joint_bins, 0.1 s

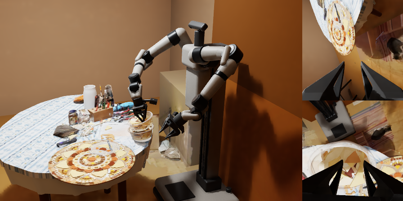R joints -55 14 -70 -86 -17 -3 -79, 378 98 140, -25 14 -96, 47 88 1, 50. L joints -19 107 -46 -112 -21 -20 5, 377 401 181, 64 -30 -71, -64 30 -70, 40. Camera 922 1696 870, -33 -88 -34, -94 35 0

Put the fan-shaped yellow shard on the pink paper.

125 129 129 126 130 128 127 128 128 128 128 128 128 128 128 114
